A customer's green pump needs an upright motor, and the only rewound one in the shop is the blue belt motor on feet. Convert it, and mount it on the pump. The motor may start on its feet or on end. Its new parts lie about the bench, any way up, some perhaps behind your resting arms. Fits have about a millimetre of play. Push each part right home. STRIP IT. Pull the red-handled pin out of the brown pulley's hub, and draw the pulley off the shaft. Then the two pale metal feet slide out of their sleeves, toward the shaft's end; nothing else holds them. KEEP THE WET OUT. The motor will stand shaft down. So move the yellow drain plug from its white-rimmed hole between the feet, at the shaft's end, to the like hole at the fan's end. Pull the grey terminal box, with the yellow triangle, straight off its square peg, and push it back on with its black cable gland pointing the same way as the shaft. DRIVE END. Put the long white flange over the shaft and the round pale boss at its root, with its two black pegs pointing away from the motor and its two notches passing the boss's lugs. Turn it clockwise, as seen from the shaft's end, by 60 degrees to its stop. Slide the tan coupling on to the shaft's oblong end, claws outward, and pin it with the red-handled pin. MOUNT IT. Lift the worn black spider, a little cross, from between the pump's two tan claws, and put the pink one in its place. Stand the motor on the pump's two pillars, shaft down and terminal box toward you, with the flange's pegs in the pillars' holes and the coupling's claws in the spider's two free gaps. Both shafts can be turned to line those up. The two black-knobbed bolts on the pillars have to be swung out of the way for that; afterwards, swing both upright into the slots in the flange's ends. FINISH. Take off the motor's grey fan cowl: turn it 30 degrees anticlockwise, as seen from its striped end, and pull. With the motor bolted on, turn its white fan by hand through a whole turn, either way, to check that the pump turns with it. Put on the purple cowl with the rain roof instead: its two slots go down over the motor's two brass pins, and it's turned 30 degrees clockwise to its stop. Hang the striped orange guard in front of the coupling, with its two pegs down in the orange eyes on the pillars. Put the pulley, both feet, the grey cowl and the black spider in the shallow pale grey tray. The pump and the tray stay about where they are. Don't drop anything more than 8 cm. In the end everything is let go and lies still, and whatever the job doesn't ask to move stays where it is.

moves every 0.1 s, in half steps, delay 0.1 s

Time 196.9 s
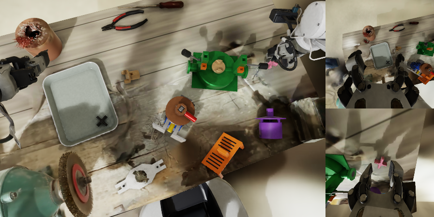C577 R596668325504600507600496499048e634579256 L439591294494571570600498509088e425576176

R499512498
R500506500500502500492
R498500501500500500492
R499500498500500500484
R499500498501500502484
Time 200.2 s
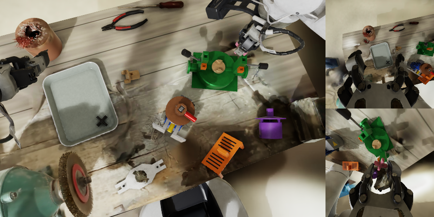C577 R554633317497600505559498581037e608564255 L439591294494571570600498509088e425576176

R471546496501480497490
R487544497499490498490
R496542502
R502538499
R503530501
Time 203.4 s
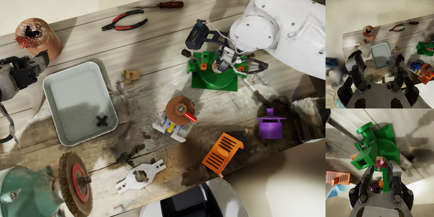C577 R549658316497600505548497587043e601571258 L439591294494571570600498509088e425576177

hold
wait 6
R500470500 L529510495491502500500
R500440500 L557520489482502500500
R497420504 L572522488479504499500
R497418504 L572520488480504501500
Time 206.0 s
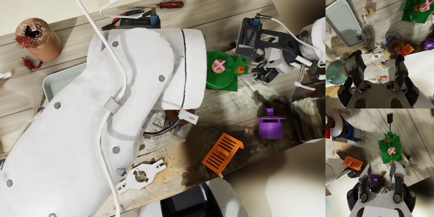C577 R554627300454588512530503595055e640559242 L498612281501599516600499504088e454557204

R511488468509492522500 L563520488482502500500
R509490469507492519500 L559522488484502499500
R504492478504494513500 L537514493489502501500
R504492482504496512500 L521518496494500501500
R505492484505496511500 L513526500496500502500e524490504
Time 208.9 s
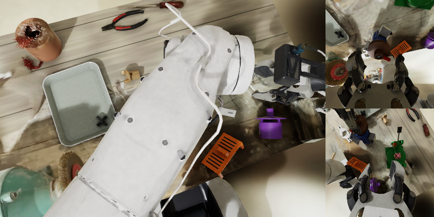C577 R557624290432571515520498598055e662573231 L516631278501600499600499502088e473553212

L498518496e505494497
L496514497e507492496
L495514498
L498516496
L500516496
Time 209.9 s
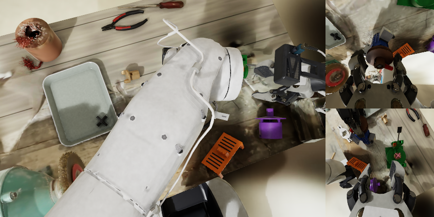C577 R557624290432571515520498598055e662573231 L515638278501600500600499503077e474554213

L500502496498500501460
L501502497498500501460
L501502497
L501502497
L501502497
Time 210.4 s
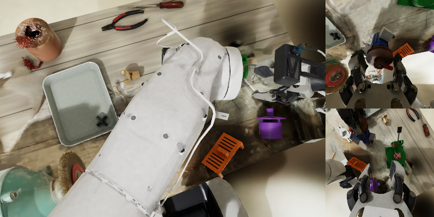C577 R557624290432571515520498598055e662573231 L515638278501600499600499503077e475553213

L501502497
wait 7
L501490497500502500490
L502480499500504500490
L509480504502520499490
L515484513504534498490
L518486513504538500490
L520490513503538501490
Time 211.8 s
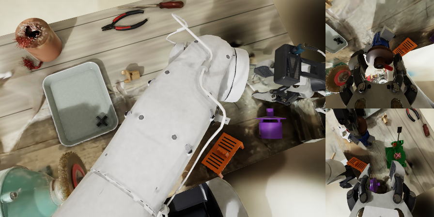C577 R557624290432571515520498598055e662573231 L518637277501600497599499484077e476553213

L521492512502538499490
L520492513504538498490
L518490513504536498490e521496501
L520490513502536499490e525496501
L517488516504538500490
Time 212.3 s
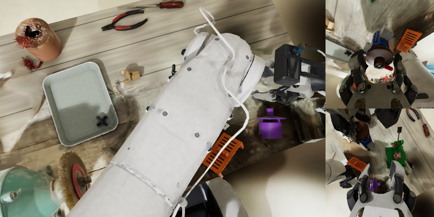C577 R557624290432571515520498598055e662573231 L524637278501600496587498450077e480554215

L514488515504536500490
L510490511502520499490
L512494510502516499490
L510496511504522498490e519494497
L512496510504518498490e520490495
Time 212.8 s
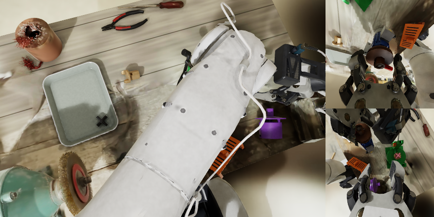C577 R557624290432571515520498598055e662573231 L527637279500600496571497429077e484555216

L501496511505506502490
L498504510
L499506507
L498504505
L497504504
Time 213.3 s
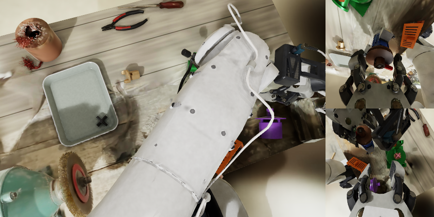C577 R557624290432571515520498598055e662573231 L528638280500600497567498426077e485554215

L497504504
L497504504
L497504504
L497504504
L497504504
L497504504
L497504504
L497504504
L497504504
L497504504
L497504504
L490504494507500492490
L481502485513500487490
L468502480511498481490
L459500485508498476490
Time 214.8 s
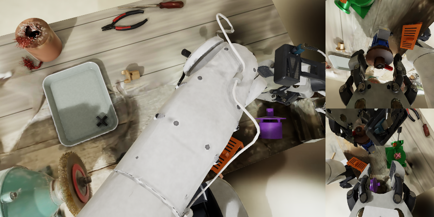C577 R557624290432571515520498598055e661573232 L527638278508600504566498425077e478551212

R478504487501488506500 L453500486508500471490
R458510474502478513500 L450502485507500470490
R453516468500476513500 L450506485507498470490
R453516468500476513500 L451508487509498469490
R471510483530462507500 L453510486508498467490
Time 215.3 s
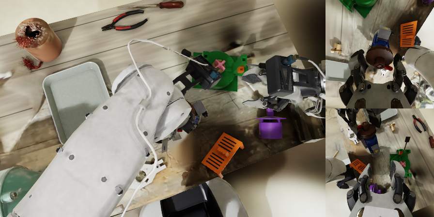C577 R550625284424565506506498600055e660574234 L517637276534594511564486424077e457552203

R491508496561448501500 L455512487506498468490
R498500501572442502500 L456514488508498467490e420552457
R499500498572442502500e512542505 L456516488508498467490e425558457
R498502496572442502500e511538504 L461518488506496468490
R497502495574440501500 L464518491507498470490
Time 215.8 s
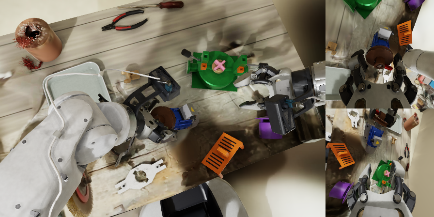C577 R548626284421561504462446576055e660579237 L507640272559579517558474423077e438562192

R497502495578436499500 L470516495507498474490
R500502496580434500500 L474514497505496479490
R500502496580434500500 L480510501504496487490
R502504495578436499500 L483506502504498489490
R476514488538460492500 L490500503504498494490
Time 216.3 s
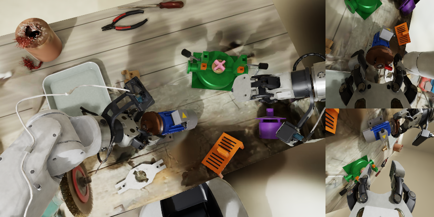C577 R548626285419559502441419496055e660582238 L501643270572566521553467422077e430571187

R450522480503484487500 L494496505
R436526479492490484500 L496494506
R436528480492490484500 L496494506e494510496
R439524481495490485500e435484544 L496494506e494512496
R449522483496492487500e445492537 L496494506
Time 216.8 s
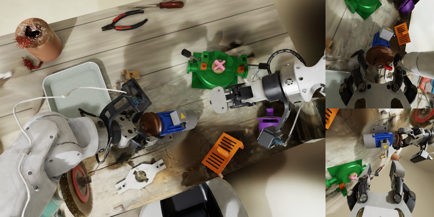C577 R535631280426567493435427482055e649576246 L500644270573565521552467422077e429573186

R457518486496494491500 L498494505
R476512492497496495500 L497494504
R482510496497498495500 L497494504
R479508495497498495500 L498494505
R479508493496496496500 L496494506
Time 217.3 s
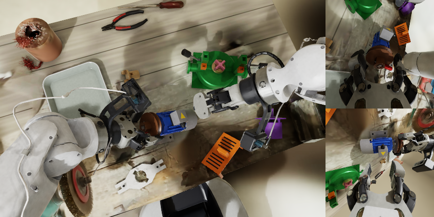C577 R527635278432572488430431481055e639574251 L500644270573565521553467422077e429574186

R484508495 L496494506
R487508496498498496500 L498494505
R487506496 L498494505
R487504496498498496500 L498494505
R487506496 L498494505
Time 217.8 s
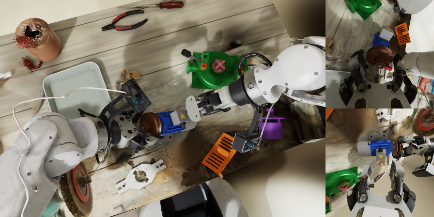C577 R524636277434574486429433480055e635573253 L500644270573565521553467422077e429574186

R489504496 L498494505
R495504498 L498494505e496510497
L497494504e496510497
L498496501
hold
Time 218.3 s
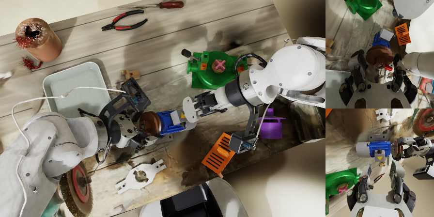C577 R522637276435574485428433480055e632573254 L500644270573565522553467422077e428575185

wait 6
R490512498499498498500
R480526496500496496500
R477530494500496496500
R482526496500498496500
R487522497
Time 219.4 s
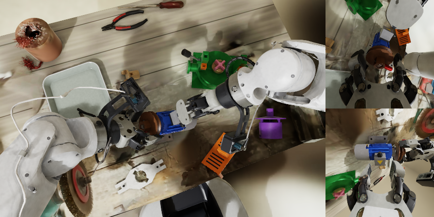C577 R519641275437576484427435479055e628573256 L500643270573565522553467422077e428575185

R493514499
R495512498501498497500
R493510499
R492512497
R493514499499500498500
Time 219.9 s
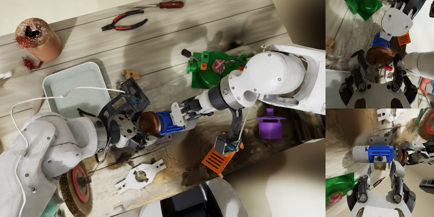C577 R516644275439577484426436479055e625574257 L500643270573565522553467422077e428575185

R492512497
R493510499501498497500
R497506499501498497460
R500504500500500500460
R503504501500500500460
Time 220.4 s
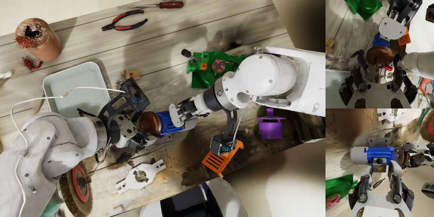C577 R515646275440578483425438478040e622574258 L500643270573565522553467422077e428575185

R502500499500500500465
R502500499500500500465
R502500499500500500465
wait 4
R504494500
R510486502
R513480504
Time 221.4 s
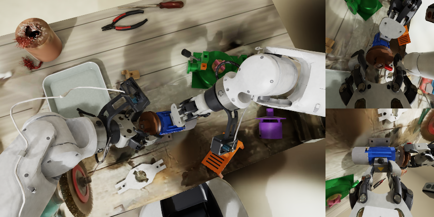C577 R515646275440578483425437478037e623574258 L500643270573565522553467422077e428575185

R514480506
R514480506
R513480507
R507488505
R504496503
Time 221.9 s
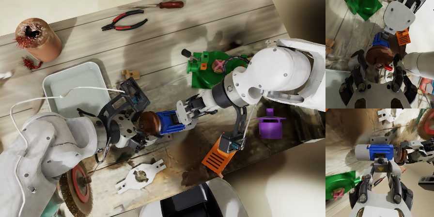C577 R518641276440578483425437478037e626573257 L500643270573565522553467422077e428575185

hold
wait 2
R501498502474536493490
R501500502449572483490
R497500499439582481490
R496500497439582481490
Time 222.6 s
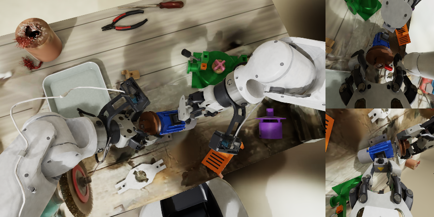C577 R519641276441579485420443520037e626573257 L500643271573565522553467422077e428575185

R500500500436586480490e477448485
R503502501430594477490e466424477
R505502506426606472490e462420472
R509502509419616469490e464430473
R511506504445592480490e487448475
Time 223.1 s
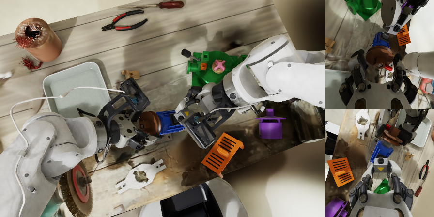C577 R517640274440579484447476581037e623567255 L500643270573565522553467422077e428575185

R512508496472566489490e509464478
R513508491493530495490
R507502492
hold
hold
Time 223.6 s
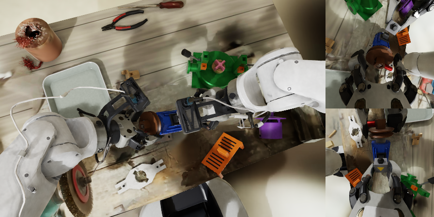C577 R519641273441580492478493597037e623561251 L500643270573565522553467422077e428575185

hold
R496504502
R494508501499500498490
R492512497
R492514497
R490512498
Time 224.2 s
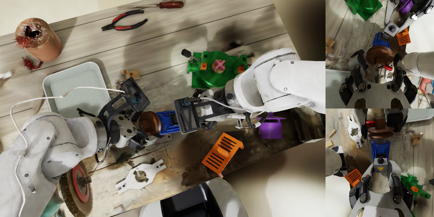C577 R518643273441581492478494597037e622561252 L500643270573565522553467422077e428575185

R494506501
R496502500
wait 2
R496506500
R490510498
R493508499
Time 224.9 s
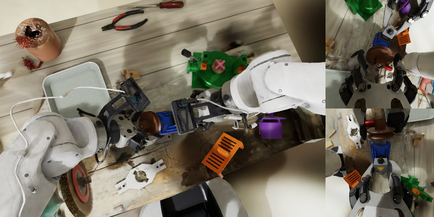C577 R517644273441580492478494597037e621562253 L500643270573565522553467422077e428575185

R492508497
R492510497503500501490
R492510497
R496506496
R498502496
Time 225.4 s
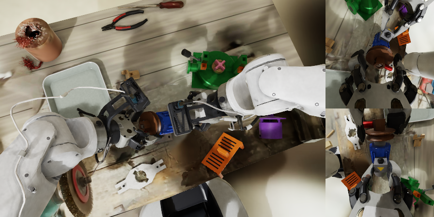C577 R515646273441580493479492597037e619563253 L500643270573565522553467422077e428575185

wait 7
R496506497
R496508496
R496508497
R498506496 L503498501
R498506496 L504498500
R498506496 L504498500
R498506496 L504498500
R499506498 L504498500
R499506498 L504498500
R500506496 L504498500
R500506496 L504496500
R500506496 L504496500
R500506496 L504498500
R500506496 L504498500
R500506496 L504496500
R498506496494496496490 L504496500
R498508496491494496490 L504498500
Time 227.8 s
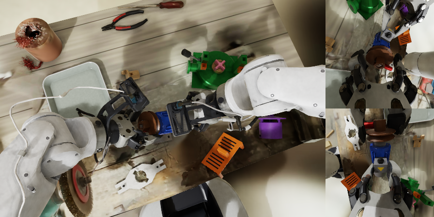C577 R514646273441580493478493597037e619563253 L499644271573565522553467422077e428575185

R499506498495496498490 L504498500
R501506497 L504496500
R501506497497500499540 L504496500
R501506497499500498540 L504496500
R501504497500500500540 L504498500
